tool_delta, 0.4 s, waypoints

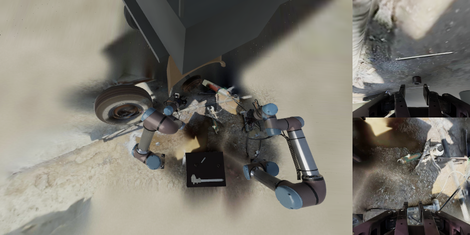R 568 1179 253, -1 100 0, 8 0 100, 24. L 81 1441 540, 50 59 63, -78 0 62, 40. Camera 1480, 0 97 23, 100 0 0

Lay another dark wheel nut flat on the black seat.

R500500500500500500501 L503508528500500500499
